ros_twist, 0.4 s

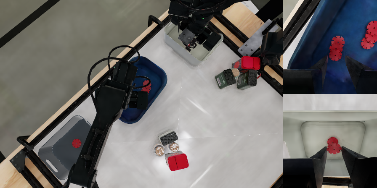R 244 -312 53, -2 0 -100, 100 9 -2, 30. L 253 36 33, 9 -10 -99, -75 -66 0, 37. Camera 140 48 755, 11 -10 -99, -70 -72 -1

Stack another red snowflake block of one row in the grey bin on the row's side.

right_twist: {linear: {x: -0.004, y: -0.001, z: -0.055}, angular: {x: 0.00, y: 0.00, z: 0.00}}
right_gripper: {position: 0.020}
left_twist: {linear: {x: 0.002, y: 0.000, z: -0.034}, angular: {x: 0.00, y: -0.03, z: -0.05}}
left_gripper: {position: 0.036}
